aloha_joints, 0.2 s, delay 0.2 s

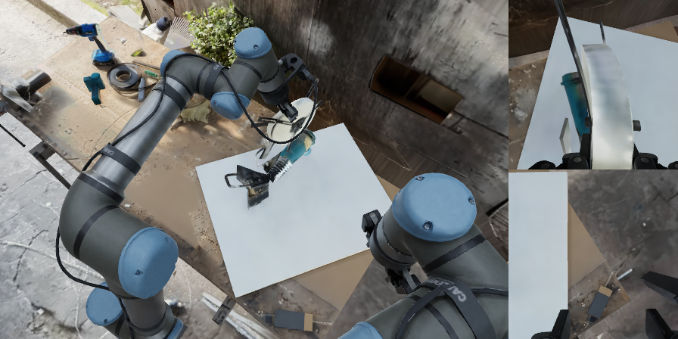R joints -32 -86 -60 -125 81 96, 355 -146 556, 14 -11 -98, -62 -79 0, 65. L joints -87 -105 -68 -81 76 27, 678 217 411, 29 -26 -92, -46 -88 10, 28. Camera 85 -30 1200, 42 26 -87, 53 -85 0
[-1.518, -1.838, -1.183, -1.416, 1.318, 0.467, 0.32, -0.551, -1.500, -1.043, -2.173, 1.418, 1.680, 0.74]

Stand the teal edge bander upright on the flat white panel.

[-1.523, -1.841, -1.274, -1.326, 1.317, 0.474, 0.01, -0.551, -1.500, -1.043, -2.173, 1.418, 1.680, 0.75]
